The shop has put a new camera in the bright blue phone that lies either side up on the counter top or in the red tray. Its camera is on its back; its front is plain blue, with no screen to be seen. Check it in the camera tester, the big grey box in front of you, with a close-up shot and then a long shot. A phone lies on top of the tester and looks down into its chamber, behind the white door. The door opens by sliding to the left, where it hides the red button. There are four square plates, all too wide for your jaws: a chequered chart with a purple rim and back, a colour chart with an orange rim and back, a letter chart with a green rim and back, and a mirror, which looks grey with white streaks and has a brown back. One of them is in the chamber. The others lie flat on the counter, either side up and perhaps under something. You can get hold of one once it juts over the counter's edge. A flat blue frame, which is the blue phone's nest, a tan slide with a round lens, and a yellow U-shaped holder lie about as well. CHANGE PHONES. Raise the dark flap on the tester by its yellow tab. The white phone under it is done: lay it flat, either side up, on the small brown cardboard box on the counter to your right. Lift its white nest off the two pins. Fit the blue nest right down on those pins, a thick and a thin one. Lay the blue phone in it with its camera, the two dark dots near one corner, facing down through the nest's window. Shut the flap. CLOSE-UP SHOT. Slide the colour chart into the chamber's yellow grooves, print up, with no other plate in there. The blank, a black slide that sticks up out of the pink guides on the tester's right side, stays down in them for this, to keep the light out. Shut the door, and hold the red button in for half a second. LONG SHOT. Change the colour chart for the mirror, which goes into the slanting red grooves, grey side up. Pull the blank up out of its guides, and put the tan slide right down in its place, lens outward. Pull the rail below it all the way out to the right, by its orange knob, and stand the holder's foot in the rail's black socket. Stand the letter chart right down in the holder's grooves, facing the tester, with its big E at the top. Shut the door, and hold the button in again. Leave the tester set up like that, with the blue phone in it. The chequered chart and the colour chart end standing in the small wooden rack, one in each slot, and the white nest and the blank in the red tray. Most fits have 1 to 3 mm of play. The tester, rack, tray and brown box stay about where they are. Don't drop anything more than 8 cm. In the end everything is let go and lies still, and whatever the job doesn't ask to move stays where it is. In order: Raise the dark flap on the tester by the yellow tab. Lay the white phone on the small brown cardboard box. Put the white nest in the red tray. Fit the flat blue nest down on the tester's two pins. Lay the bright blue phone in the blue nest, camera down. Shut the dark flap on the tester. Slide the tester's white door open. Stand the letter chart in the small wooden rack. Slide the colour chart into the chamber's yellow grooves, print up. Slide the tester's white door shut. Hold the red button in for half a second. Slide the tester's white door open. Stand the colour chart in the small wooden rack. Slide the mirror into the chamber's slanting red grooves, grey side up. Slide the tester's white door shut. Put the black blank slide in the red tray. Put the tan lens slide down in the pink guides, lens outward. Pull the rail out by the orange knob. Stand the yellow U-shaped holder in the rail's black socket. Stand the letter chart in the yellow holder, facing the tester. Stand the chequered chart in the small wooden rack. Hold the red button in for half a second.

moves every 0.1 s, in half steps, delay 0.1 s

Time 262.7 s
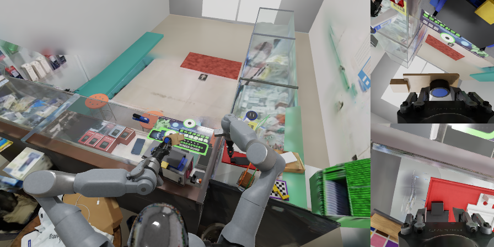C548 R567762428510599505505494600049e580657344 L479708408525533591412547508038e372672330

R325262490529486535500e509400408
R353294468524486529500e507420414
R407364467514490518500e507450441
R464444484505494505500e503482475
R495492495
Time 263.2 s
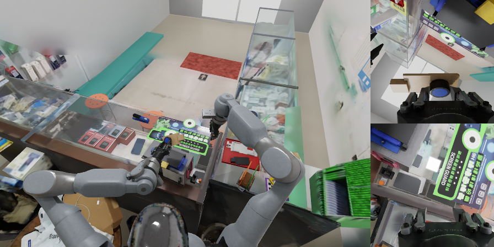C548 R537720424489597521499479598049e581640328 L479708408525533591412547508038e372672330

hold
hold
hold
R448460484507494509500e507488479
R338372429524480527500e516462432
R266302366535466536500e520442389
